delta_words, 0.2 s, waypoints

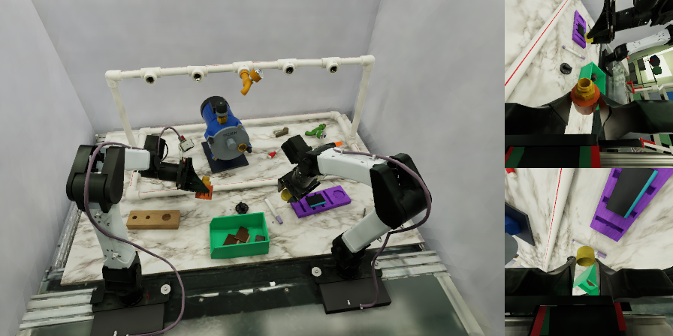R 115 789 692, -7 90 43, 60 38 -71, 37. L -154 750 682, 97 25 4, 22 -75 -63, 52. Camera 886, 0 70 72, 100 0 0

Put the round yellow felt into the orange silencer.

R left 31 up 11 away 11 tipaway 11 cw 2 tipleft 3 close 37 L left 9 up 3 away 13 tipnear 7 ccw 3 tipright 1 close 41
